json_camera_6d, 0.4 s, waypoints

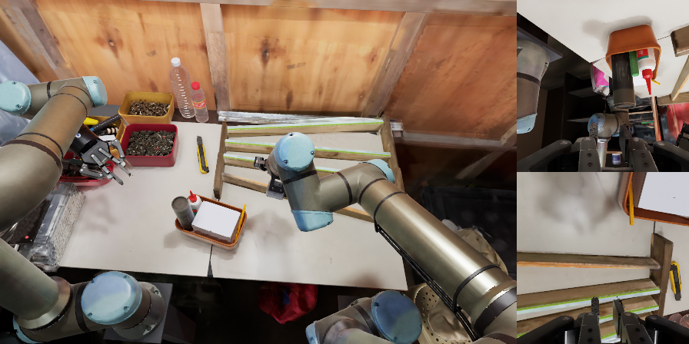R 45 -4 913, -9 11 99, -97 -25 -6, 17. L -376 11 874, 75 66 7, 59 -70 40, 26. Camera 1007, 1 -53 -85
{"right": {"position": [0.045, -0.004, 0.913], "rotation": [-0.238, 0.962, -0.134, -0.967, -0.248, -0.063], "gripper": 0.017}, "left": {"position": [-0.376, 0.011, 0.874], "rotation": [-0.318, 0.257, 0.913, 0.586, -0.704, 0.402], "gripper": 0.026}}

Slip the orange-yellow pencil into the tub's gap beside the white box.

{"right": {"position": [0.055, -0.017, 0.908], "rotation": [-0.229, 0.964, -0.131, -0.968, -0.240, -0.069], "gripper": 0.018}, "left": {"position": [-0.376, 0.011, 0.874], "rotation": [-0.320, 0.258, 0.912, 0.586, -0.703, 0.404], "gripper": 0.026}}
